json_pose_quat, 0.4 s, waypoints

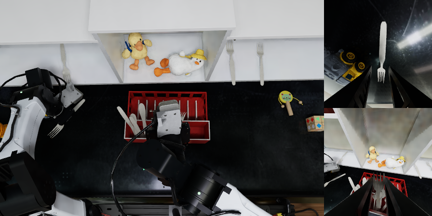R 298 2 284, 90 13 -41, 14 -99 0, 22. L 351 369 55, 9 12 -99, -62 -77 -15, 35. Camera 147 -3 848, 27 2 -96, 0 -100 -2
{"right": {"position": [0.298, 0.002, 0.284], "rotation": [0.038, -0.838, -0.059, -0.541], "gripper": 0.022}, "left": {"position": [0.351, 0.369, 0.055], "rotation": [0.073, -0.941, 0.330, -0.025], "gripper": 0.035}}

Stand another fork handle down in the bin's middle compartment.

{"right": {"position": [0.297, 0.005, 0.212], "rotation": [0.024, -0.838, -0.020, -0.544], "gripper": 0.018}, "left": {"gripper": 0.036}}
